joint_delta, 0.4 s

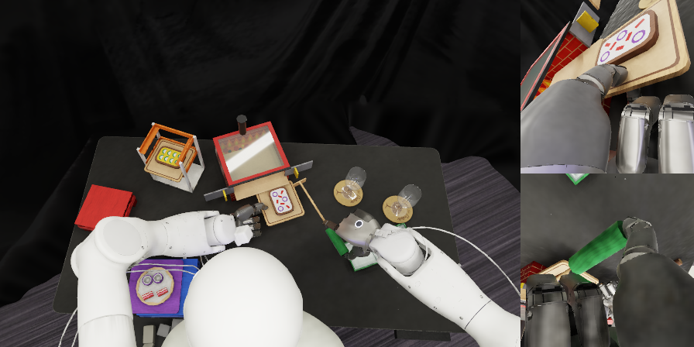R joints 73 -77 -1 113 -124 8 8, 400 -221 127, 12 5 -99, -86 -50 -13, 80, tips -59 -53 202, -59 -148 199, -28 -76 99, -8 -78 93, 10 -84 81. L joints 85 -19 -42 76 69 -8 3, 518 -8 58, 48 -87 -7, -5 5 -100, 4, tips -38 93 193, -37 104 193, -19 77 101, 2 79 94, 20 86 84. Camera 63 -15 1165, 46 2 -89, 4 -100 -1

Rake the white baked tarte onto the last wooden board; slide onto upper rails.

R508484504476494481553457t500500500i500500500r500500500 L500500500500500500500496i500501500
